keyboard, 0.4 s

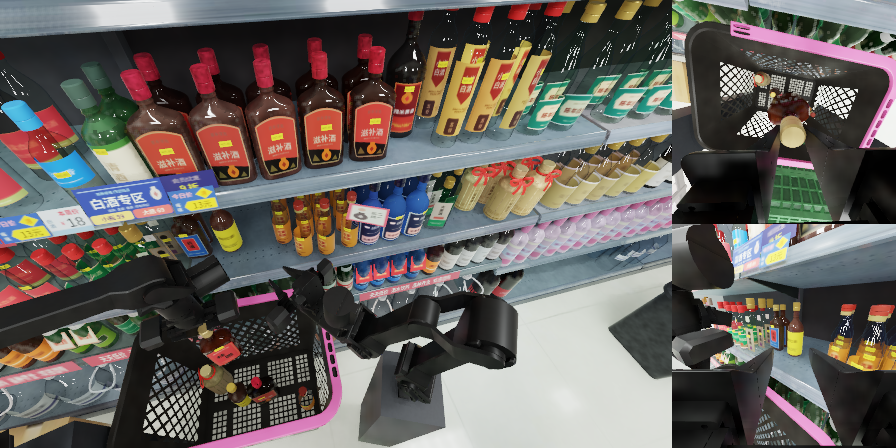R -131 565 331, -78 0 62, 62 0 78, 40. L -305 640 235, -2 100 4, 92 1 39, 22. Camera 736, 0 75 66, 100 0 0

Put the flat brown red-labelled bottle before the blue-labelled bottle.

R> a85 f33 s49 q11 x1 L> a17 r40 w36 q6 x22
